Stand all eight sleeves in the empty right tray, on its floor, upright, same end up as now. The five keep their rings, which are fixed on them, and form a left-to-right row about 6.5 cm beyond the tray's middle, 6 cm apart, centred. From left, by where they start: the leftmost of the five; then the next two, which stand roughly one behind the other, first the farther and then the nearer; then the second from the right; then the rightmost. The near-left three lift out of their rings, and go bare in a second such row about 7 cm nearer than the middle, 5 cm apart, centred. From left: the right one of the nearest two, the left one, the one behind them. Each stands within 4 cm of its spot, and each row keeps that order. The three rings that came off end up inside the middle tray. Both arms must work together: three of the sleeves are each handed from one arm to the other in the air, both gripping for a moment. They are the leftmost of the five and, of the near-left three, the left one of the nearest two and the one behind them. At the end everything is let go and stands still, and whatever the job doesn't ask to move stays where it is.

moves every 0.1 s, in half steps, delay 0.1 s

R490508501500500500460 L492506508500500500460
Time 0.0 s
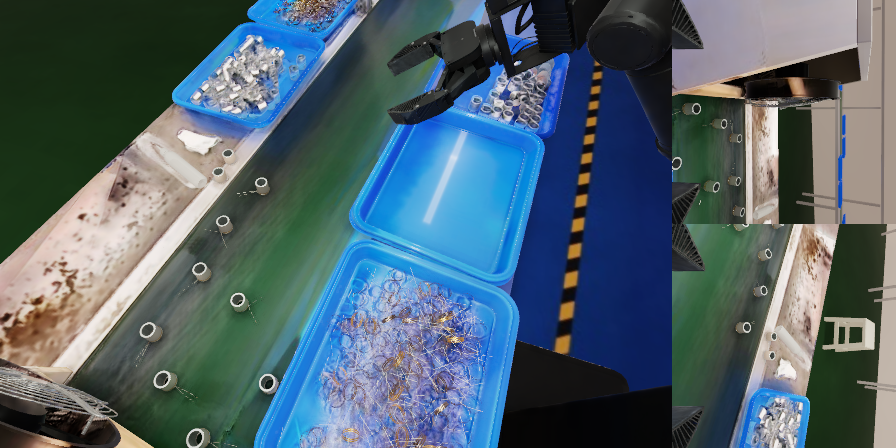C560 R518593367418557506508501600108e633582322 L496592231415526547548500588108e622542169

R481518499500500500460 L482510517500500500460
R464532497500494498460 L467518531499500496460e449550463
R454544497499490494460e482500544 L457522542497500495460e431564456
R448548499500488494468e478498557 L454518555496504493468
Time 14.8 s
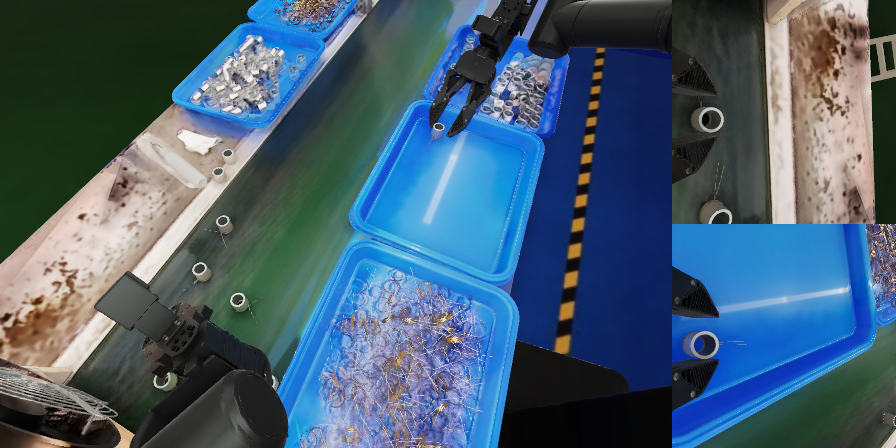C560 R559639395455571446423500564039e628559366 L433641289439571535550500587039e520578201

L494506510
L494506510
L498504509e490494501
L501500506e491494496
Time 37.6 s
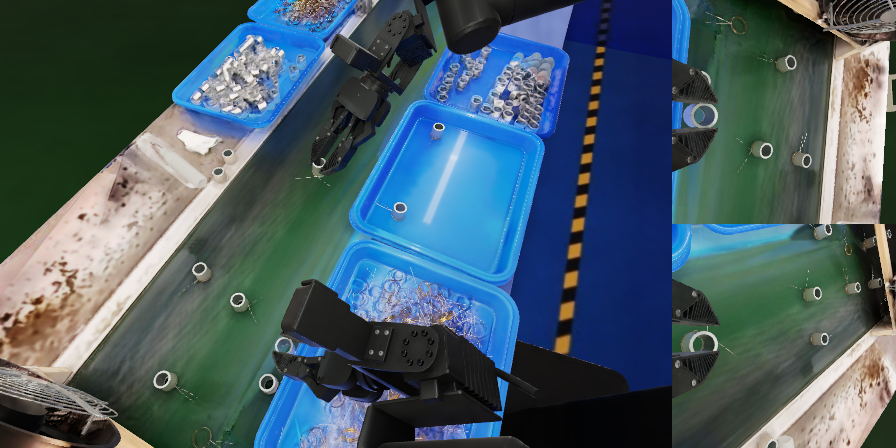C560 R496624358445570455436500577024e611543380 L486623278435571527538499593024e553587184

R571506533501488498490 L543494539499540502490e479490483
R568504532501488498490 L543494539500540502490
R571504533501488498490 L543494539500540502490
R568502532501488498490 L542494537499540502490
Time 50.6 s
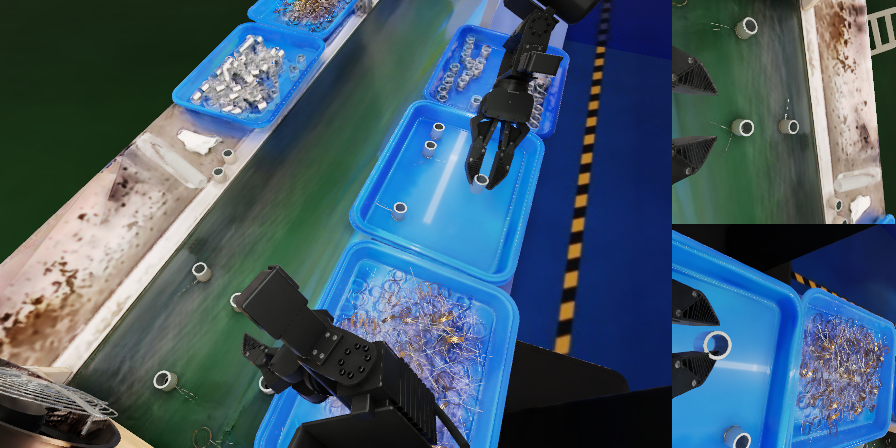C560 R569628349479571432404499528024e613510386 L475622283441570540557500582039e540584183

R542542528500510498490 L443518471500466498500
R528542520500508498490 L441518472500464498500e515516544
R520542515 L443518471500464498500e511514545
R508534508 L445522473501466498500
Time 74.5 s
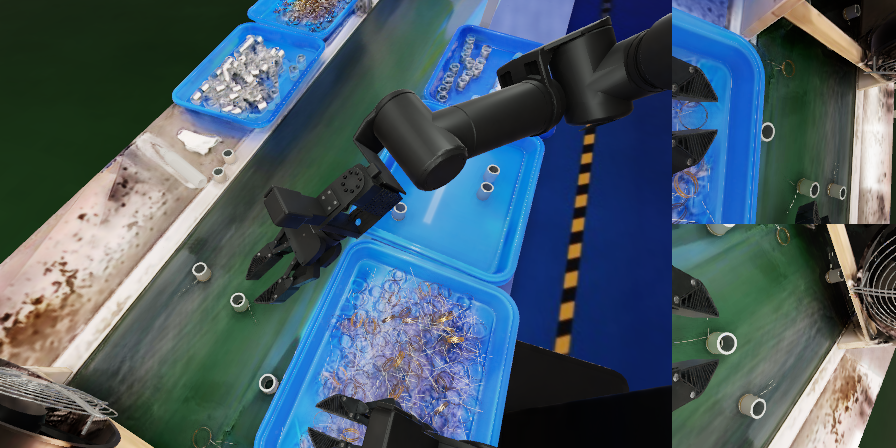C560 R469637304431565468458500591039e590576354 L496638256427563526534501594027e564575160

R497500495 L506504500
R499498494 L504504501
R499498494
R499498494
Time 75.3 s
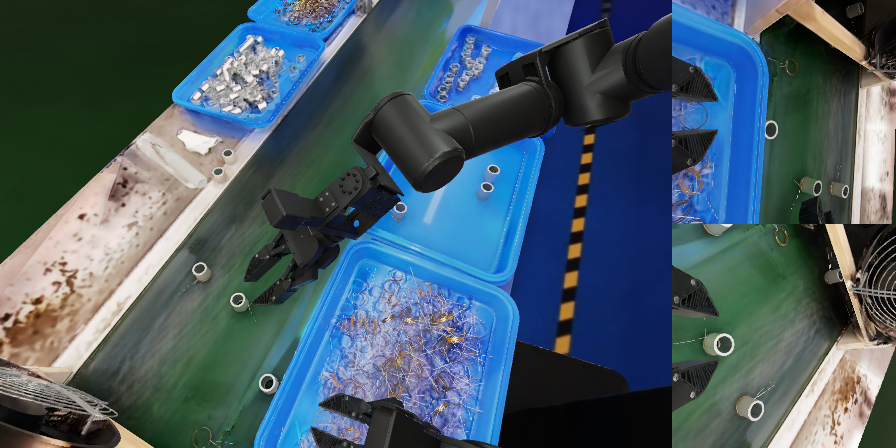C560 R468637303431564467457500590039e589577353 L497638256428564526534500594027e564575160

hold
R493508496 L500500500500502500514
R486514493 L500500500500502500513
R479518491 L500498500500500500510
R480518493
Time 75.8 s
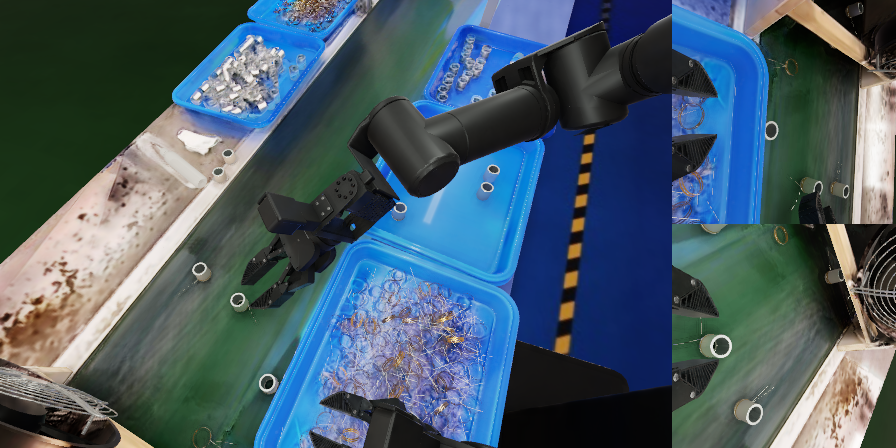C560 R466639302431564467457500590039e588577352 L497638256428564526535500594037e564575159

R482516492
R489512497
R489510497
R489510499
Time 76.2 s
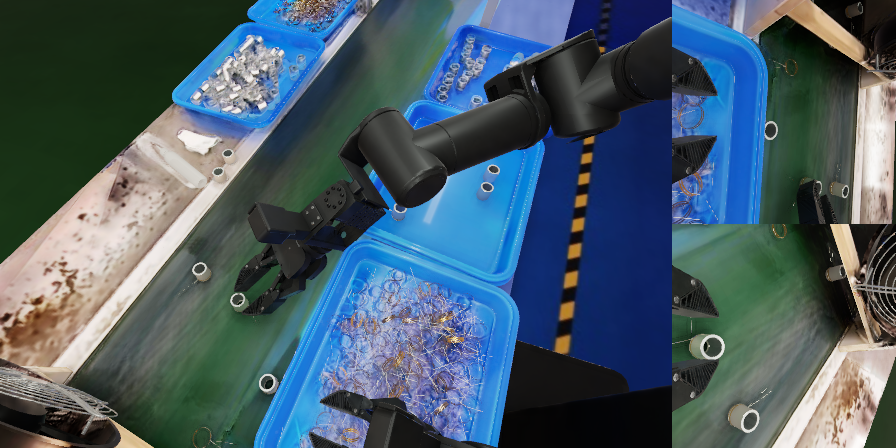C560 R463642300431564467457500590039e585578349 L497638256428564526535500594038e564575159

R491508496
R491508498
R493506498
R494506500
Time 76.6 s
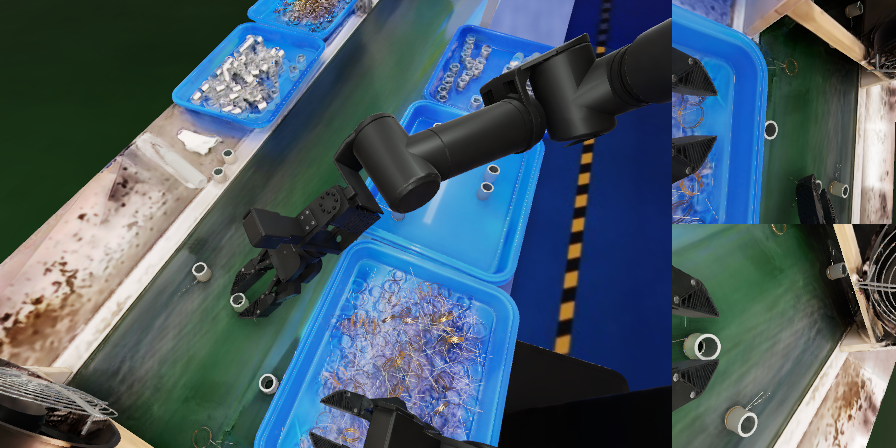C560 R461643300431564467457500590039e583579348 L497638256428564526535500594038e564575159

R494506500
R496504499
hold
R499500502500502500475
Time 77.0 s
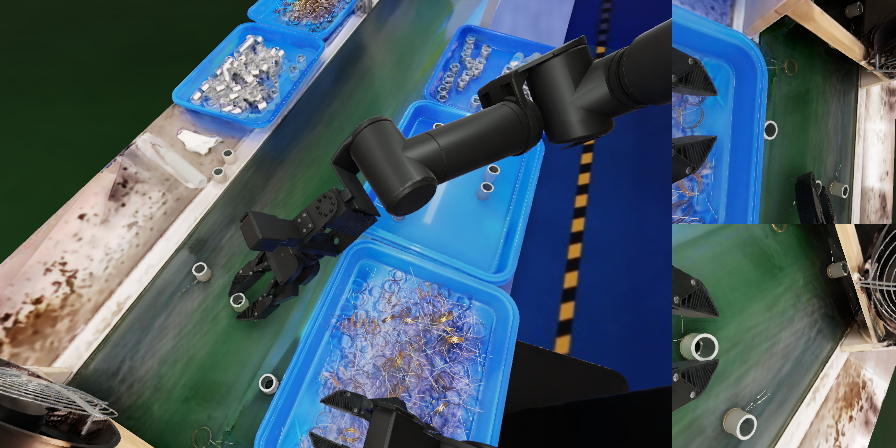C560 R460644299431564467457500590039e582579347 L497638256428564526535500594038e564575159

R499500502502502500475
R500500502502502500481
R500498502500500500491
R500498502500500500491
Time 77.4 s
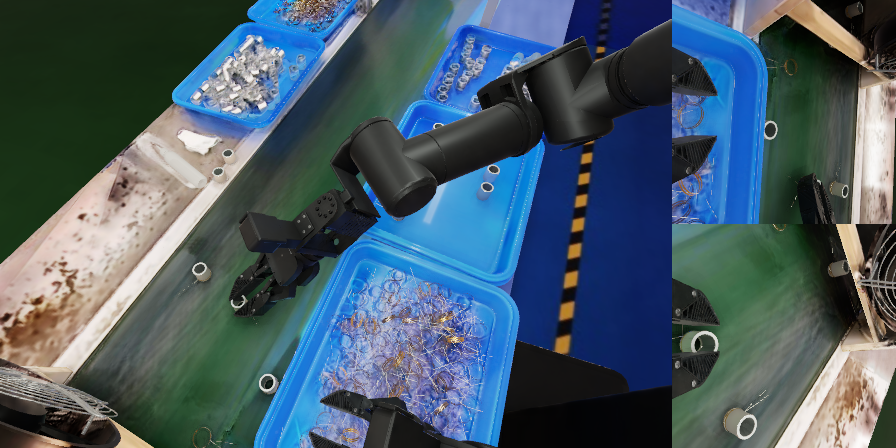C560 R460644299431565468458500591025e582579347 L497638256428564526535500594038e564575159

R499500504500500500491
hold
hold
hold
hold
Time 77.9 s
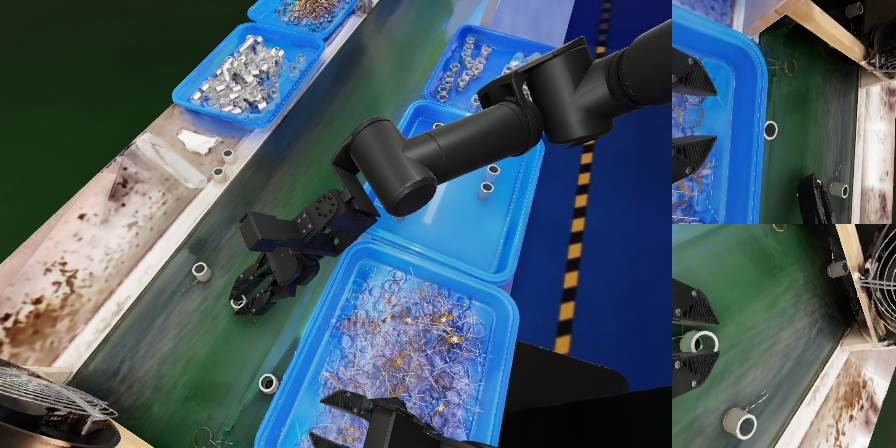C560 R460644299431565467458500591025e582579347 L497638256428564526534500594038e564574159

hold
R500486500 L500488500
R500472500 L500476500
R503448505 L487458499
R511434510 L477448498
R522436521 L454448497500486502500
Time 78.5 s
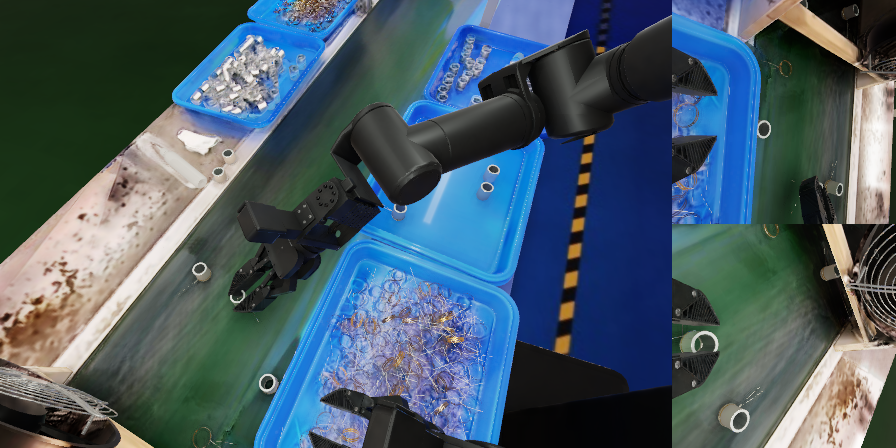C560 R462637300431565467458501591025e583577350 L497633256429565526534500594038e563575159

R534444528 L439458495500472502500
R547460538500496500490 L432480501502466501500
R550468541 L429498498501462504500
R555480546502496500490e558480535 L431514497500462502500e521548592
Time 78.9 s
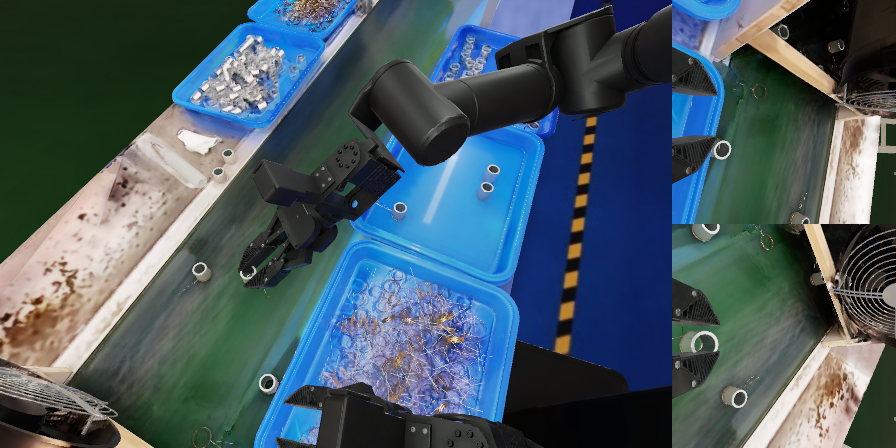C560 R469627306431564466456500590025e590574357 L485627255424565511515500599038e562580168

R557486543500494500490e562478534 L434520499502462501500e521542598
R559496545500494500490 L436528494500460500500
R559500547 L438530493500462500500
R561504544500496500490 L441526497500466500500
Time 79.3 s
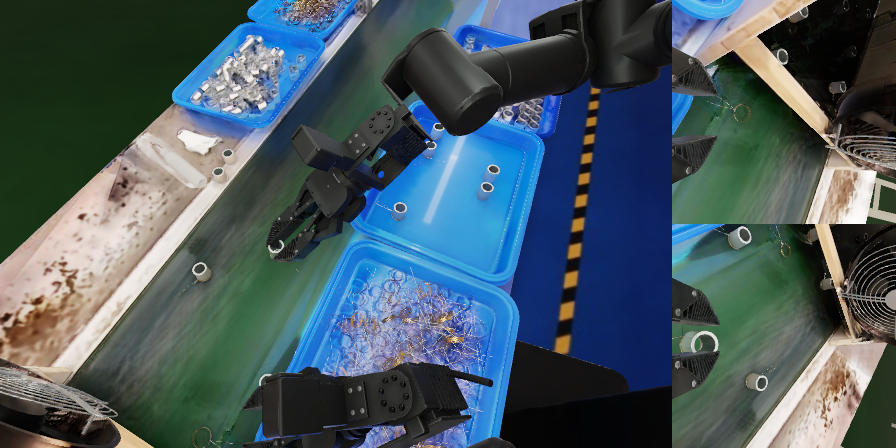C560 R479624315432564464453500588025e601568365 L473632254424564490487500599038e564588186

R561504544500494500490 L448526497500468500500
R561508546501494498490 L456522499500478502500
R561506546501494498490 L463518499500486502500
R561506546 L472512497500492502500
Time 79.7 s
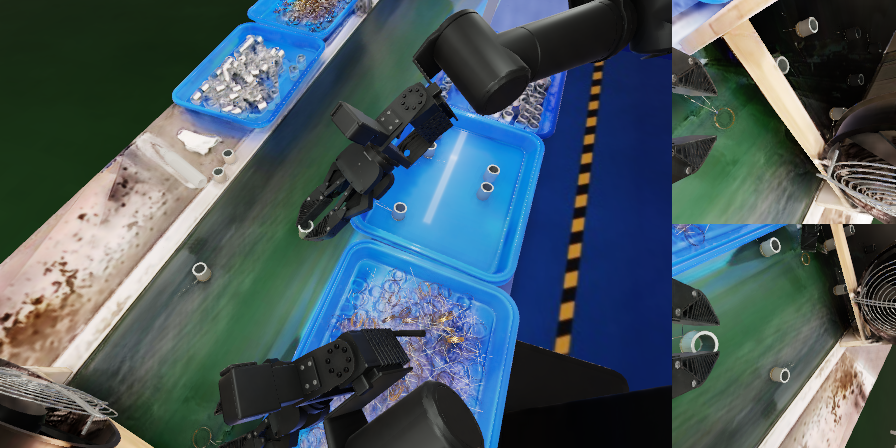C560 R491624325433564461449500586025e613558371 L464637253427564476468500595038e561591199

R561506546500496498490 L480504501
R563508544500494498490e544444518 L487502499e477498491
R564510548501494498490e539442517 L492498500e476498488
R564510548 L494496500
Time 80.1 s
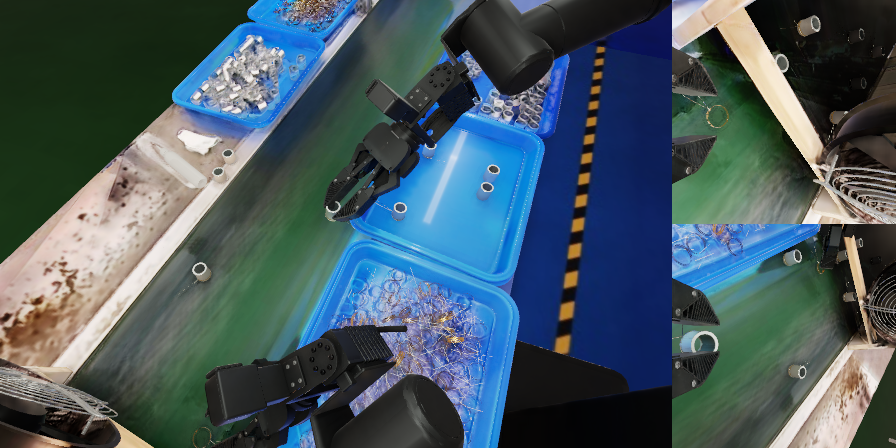C560 R502623334435563458446500584025e621546377 L461639253428564474466499594038e558591201

R564510548501496496490
R564512548501494496490
R566512547501494498490
R568514547501494496490
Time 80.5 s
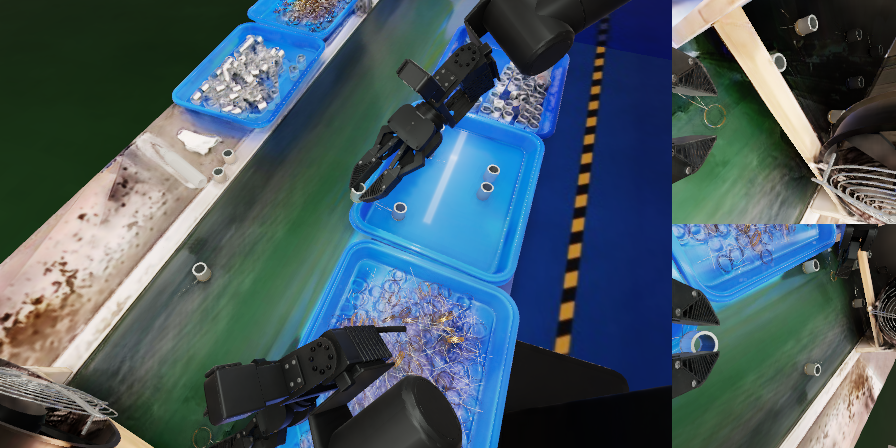C560 R513623343436563456443499582025e622531381 L460638253428564474466500594038e557590200

R570518546500494494490 Le487498491
R574522545502492493490 Le485498491
R574520547503494495490
R564514550501496498490
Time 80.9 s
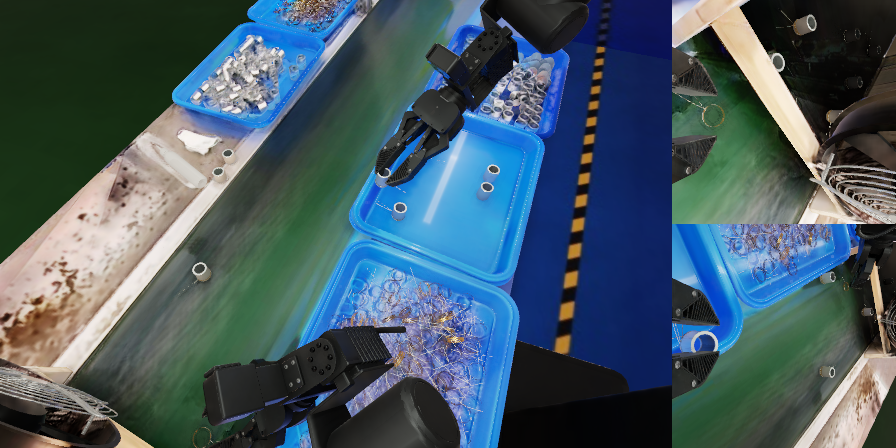C560 R525624352438563453440500580025e611513386 L460638253427564474466500594038e555590199

R564514548501496498490
R562518548501496498490
R559522547501496498490
R552528540
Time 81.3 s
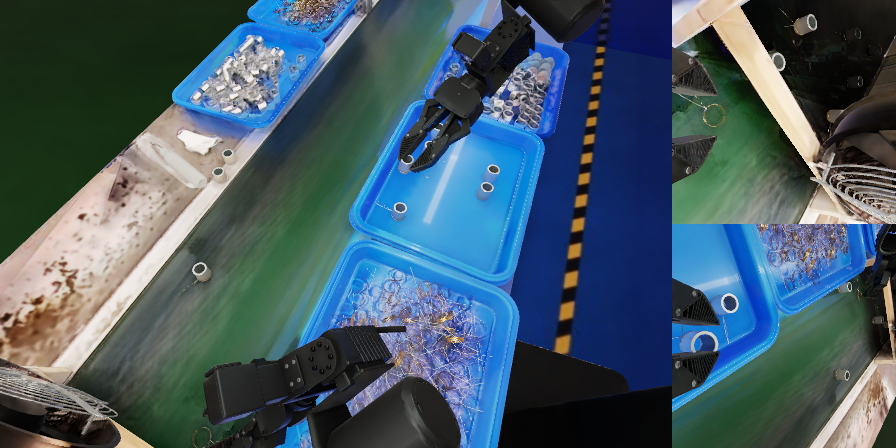C560 R536626361440564451437499577025e611512386 L460638253428564474466500594038e555590199

R545532532
R530524519500500498490
R520524513
R513522509
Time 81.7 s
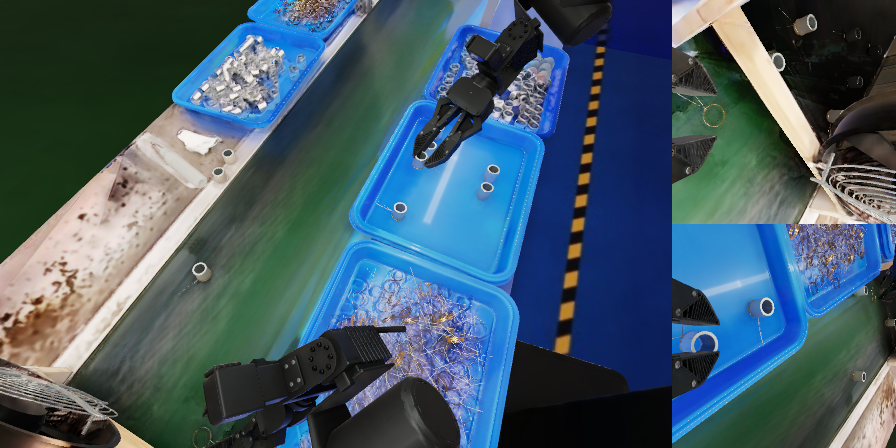C560 R544631367441565451436500577025e616517385 L460638253428564474466500594038e555590199

R513524509
R506514507
R501512504
R500512500 Le490498494
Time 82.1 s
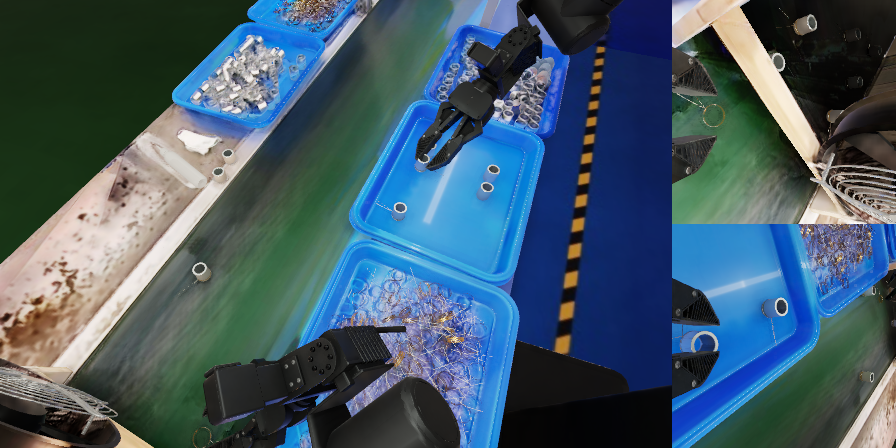C560 R545634369441565451436500577025e620522384 L460638253428564474466500594038e555590199

R500514500 Le490498494
R500512500
R500508500
R500508500
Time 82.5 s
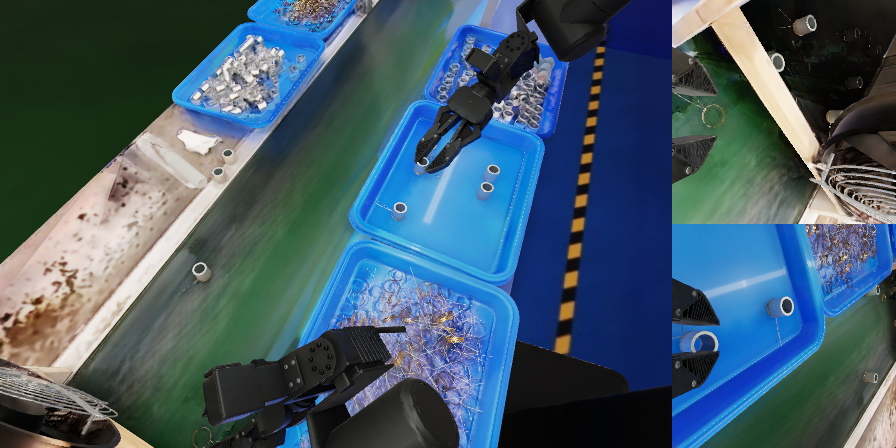C560 R546637369441565451436500577025e622525383 L460638253427564474466500594038e554590198

R500512500
R500508498
R498504499498500500516
R500500500500500500516
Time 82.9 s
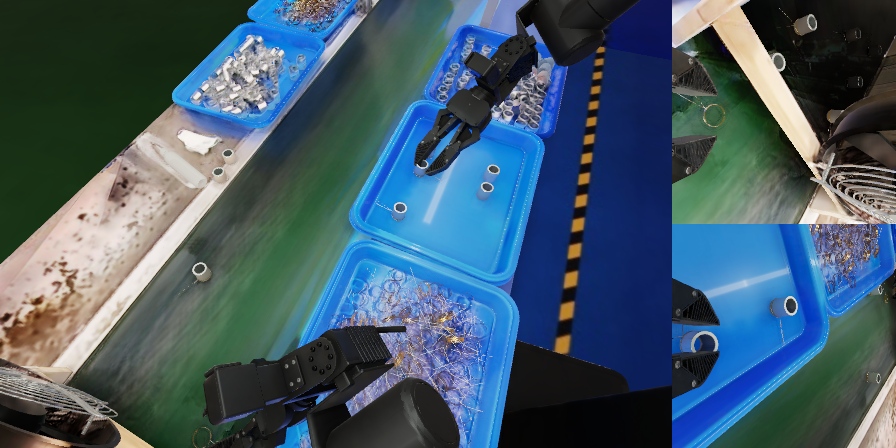C560 R546638369442565451436500577025e624527382 L460638253428564474466500594038e554590198

R500502500500500500513
R503502497500500500505
hold
hold
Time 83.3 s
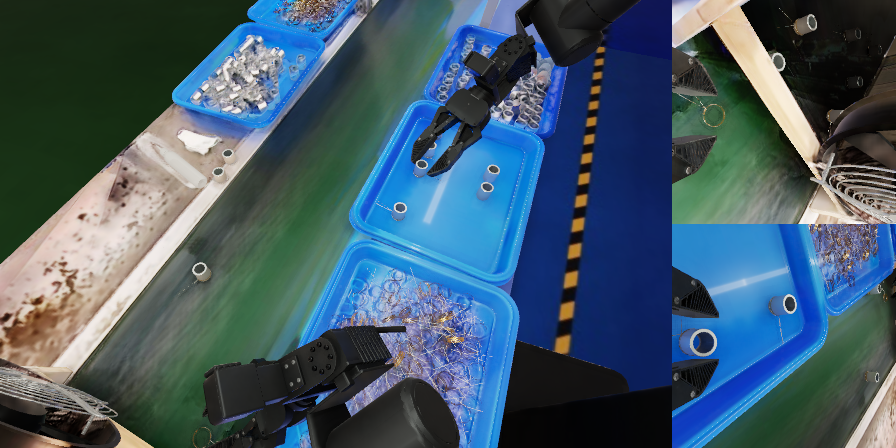C560 R545638369441564451436500577039e624528382 L460638253428564474466500594038e554590198

hold
hold
hold
hold
hold
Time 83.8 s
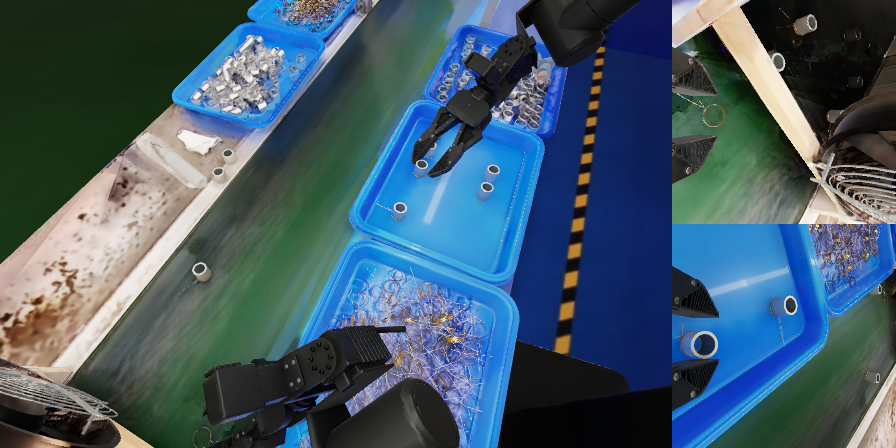C560 R546638369441564451436500577039e624527382 L460638253428564474466500594038e554590198

hold
R498486500 L493508498
R498472500 L486516495
R493456489 L475524492
R492450475 L468526488
R483456457501500496500 L470522489
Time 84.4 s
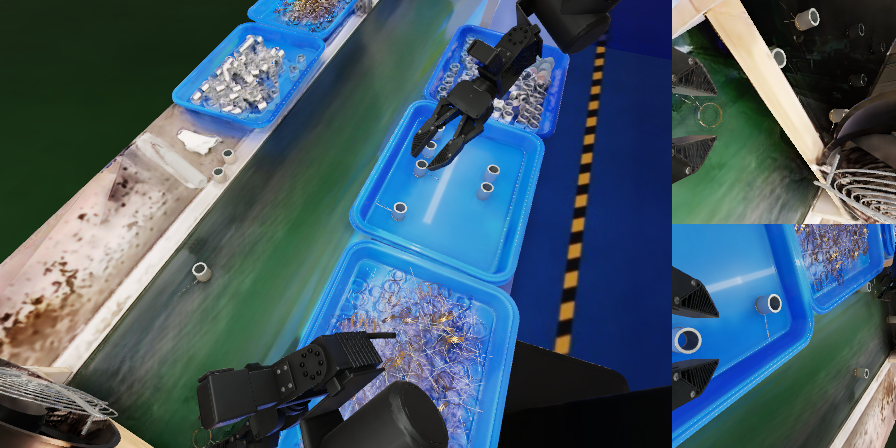C560 R543631368440564452437499578039e617518385 L457642252428564474466500594038e553590199

R476470448500504494500 L477518491
R468478440502510493500 L484512496
R462484442504514493500 L489508499
R461486436504516491500 L494504501e484496494
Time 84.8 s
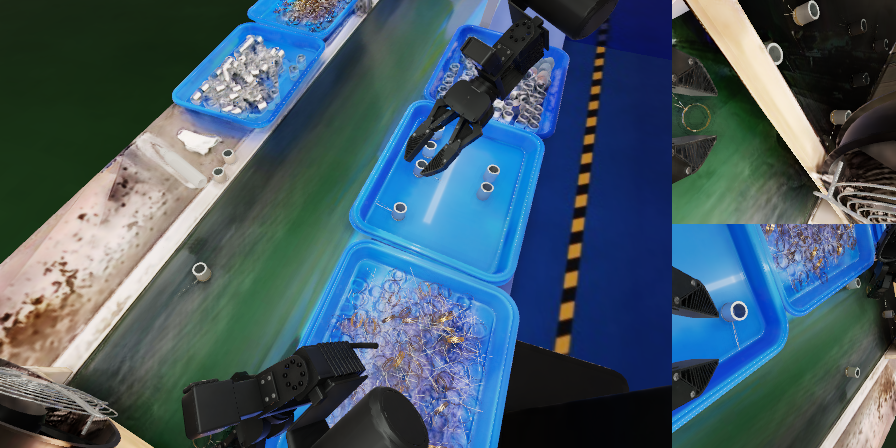C560 R538626358440568457442500581039e606506386 L453646250428564474466500594038e550590199

R457488437504518491500 Le483496492
R454490433504518491500 L498498500498502500481
R454492435504520491500 L500498502500500500481
R456492433502518491500 L500500500500500500486
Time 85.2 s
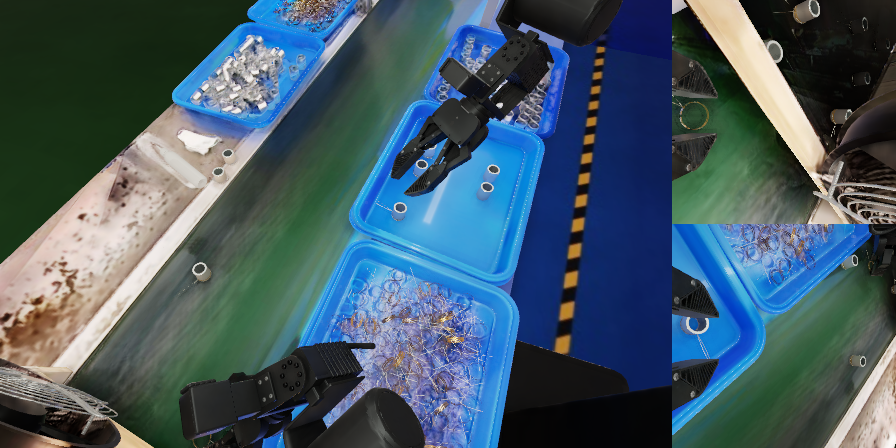C560 R530625347440574469454500589039e601502386 L452646250428564474466500594031e548589198

R455492431501518489500 L500500500500500500493
R455494431501520489500 L500500502500500500493
R455492429500520492500e459544502 L500500502500500500493
R459496428499518490500e422530495 L500486502
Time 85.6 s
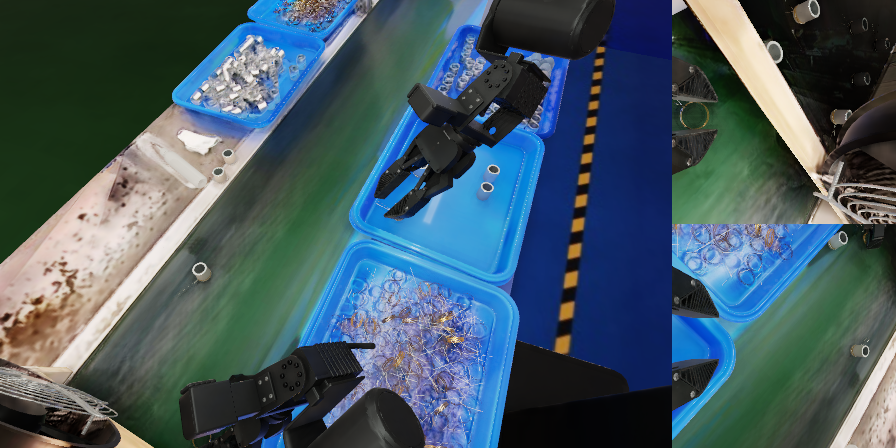C560 R522625335443580481469500595039e596507386 L453646250428564474466500594027e548589198

R461500429499518488500 L502474501
R459500428499516488500 L520462507
R461500428499516488500 L538456511
R457498430499518488500 L553458520500508498490
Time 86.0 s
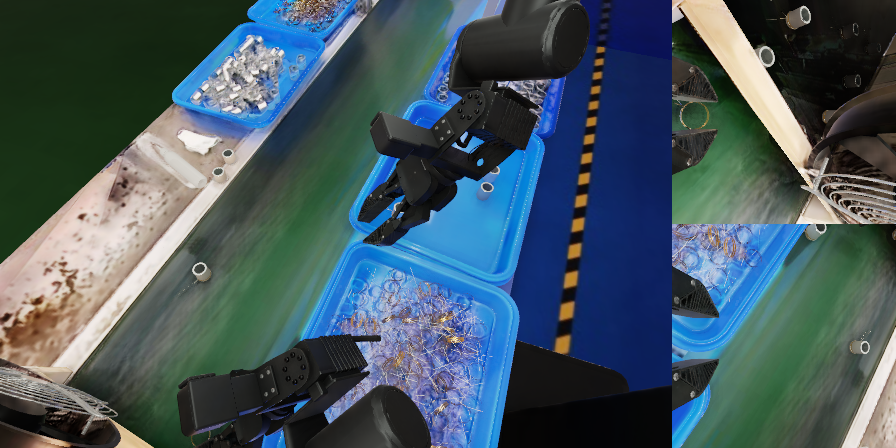C560 R514625323448585490484502599039e577511383 L455640251428564473465500594027e549589197

R458500432499518488500 L555460521500514500490
R456498433499518490500 L558464516500522500490
R456498433499518490500 L562468517500528498490
R454498433497518488500 L566474508500530498490e547492449
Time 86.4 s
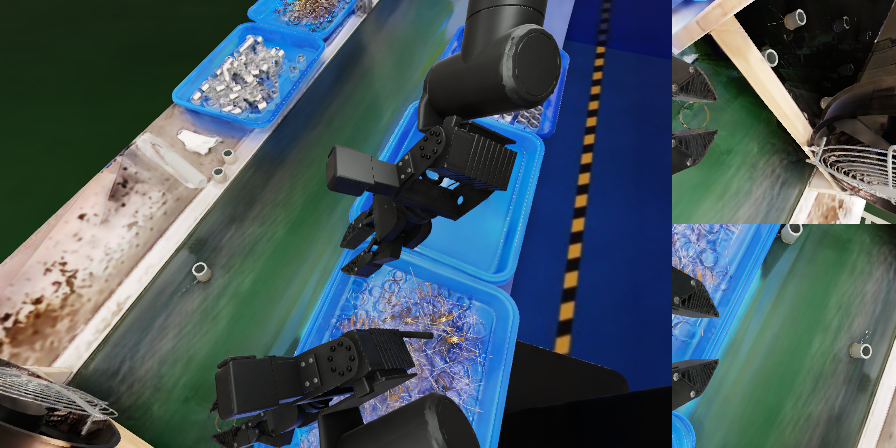C560 R506625311456590498500502600039e558514374 L465631255425564482477500597027e553589190

R454496433497518488500 L570476507500530500490e557490450
R453494436497520488500e448526449 L573488494500528498490
R454496433495520489500e452528450 L572490490500528498490
R454498433493520489500 L575498487500530498490e541468427
